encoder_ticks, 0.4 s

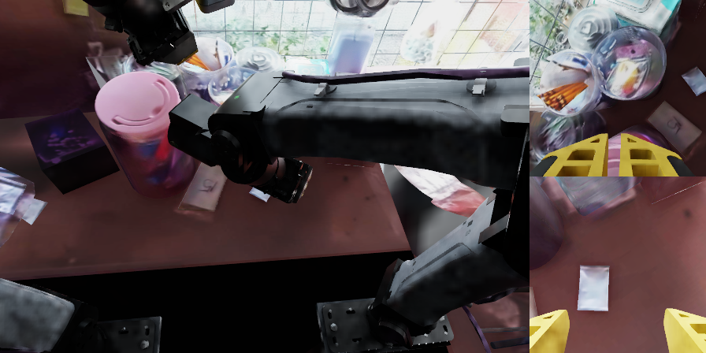R joints 54 89 62 -63 34 87, 230 -72 109, 46 -33 -82, -56 -83 2, 58. L joints -23 85 95 -65 11 45, 322 57 285, 44 -40 -80, -88 -37 -30, 4. Camera -74 2 555, 55 -10 -83, -9 -99 6
2660,3062,2755,1337,2440,3042,58,1782,3014,3129,1313,2176,2564,4

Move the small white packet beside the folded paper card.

2660,3049,2762,1321,2444,3054,59,1782,3014,3129,1313,2176,2564,4
